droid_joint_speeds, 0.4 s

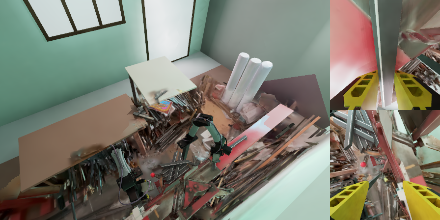R joints -5 66 57 -73 -29 -73, 202 -250 173, 16 47 -87, 94 -35 -1, 70. L joints 22 98 51 -40 1 69, 259 413 14, 6 0 -100, -73 -68 -4, 27. Camera 496 -287 1349, -54 36 -76, 55 83 0

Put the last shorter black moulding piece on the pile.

[0.00, 0.00, 0.00, 0.00, 0.00, 0.00, 0.26, -0.07, -0.34, 0.27, -0.61, 0.00, 0.16, 1.00]
